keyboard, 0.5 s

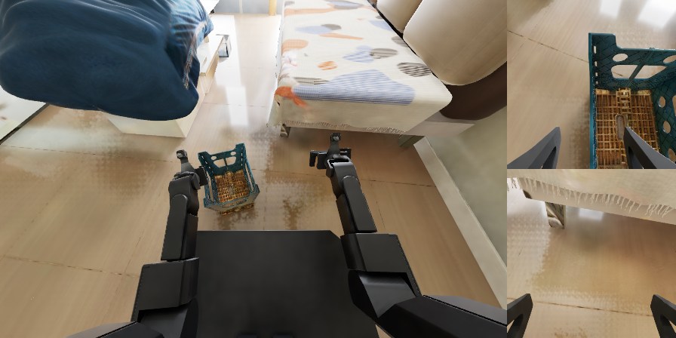R 296 518 385, 10 53 84, 99 -14 -3, 99. L -234 536 296, -13 73 67, 96 -7 27, 54. Base. Camera 809, -1 86 51, 100 1 0

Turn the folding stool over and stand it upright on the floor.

L> f5 s5 k1 q1 l2
